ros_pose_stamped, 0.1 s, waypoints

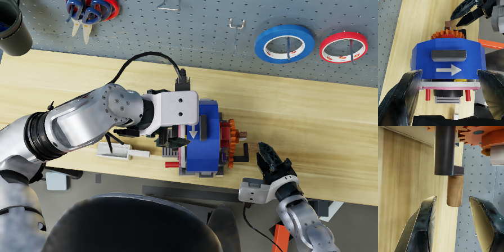R 242 -159 81, 75 45 -48, 51 8 86, 33. L 245 6 233, 13 -61 -79, -99 -14 -5, 58. Camera 105 -19 811, 23 3 -97, 14 -99 0
right_pose: {position: {x: 0.2416, y: -0.1585, z: 0.0809}, orientation: {x: 0.495, y: 0.705, z: 0.463, w: 0.208}}
right_gripper: {position: 0.0331}
left_pose: {position: {x: 0.2450, y: 0.0058, z: 0.2334}, orientation: {x: 0.708, y: -0.626, z: 0.264, w: 0.194}}
left_gripper: {position: 0.0584}

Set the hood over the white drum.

right_pose: {position: {x: 0.2351, y: -0.1705, z: 0.0904}, orientation: {x: 0.495, y: 0.701, z: 0.469, w: 0.211}}
right_gripper: {position: 0.0341}
left_pose: {position: {x: 0.2437, y: 0.0091, z: 0.2332}, orientation: {x: 0.708, y: -0.626, z: 0.262, w: 0.196}}
left_gripper: {position: 0.0595}
